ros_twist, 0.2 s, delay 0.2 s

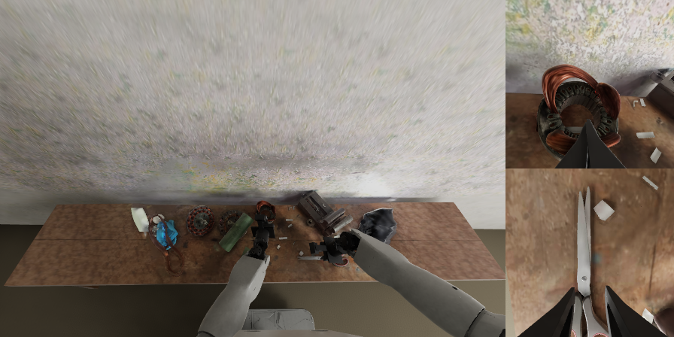R 377 -255 39, 1 26 -97, 100 0 0, 30. L 536 -8 75, 92 -22 -34, -14 -96 24, 0. Base. Camera 161 60 968, 60 0 -80, 0 -100 0

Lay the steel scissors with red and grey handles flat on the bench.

right_twist: {linear: {x: -0.002, y: 0.002, z: -0.001}, angular: {x: 0.00, y: 0.00, z: 0.00}}
right_gripper: {position: 0.032}
left_twist: {linear: {x: 0.000, y: 0.000, z: 0.010}, angular: {x: -0.02, y: -0.04, z: -0.01}}
left_gripper: {position: 0.000}
cmd_vel: {linear: {x: 0.000, y: 0.000}, angular: {z: 0.00}}
